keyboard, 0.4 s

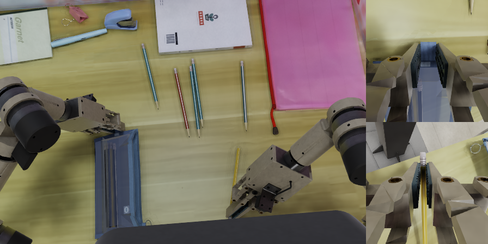R 103 809 103, -46 81 -35, -88 -36 32, 6. L -153 858 297, 39 91 14, 91 -40 8, 17. Camera 901, 0 94 34, 100 0 0

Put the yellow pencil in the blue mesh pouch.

R> a50 r17 s13 i3 q24 j11 x6 L> x17
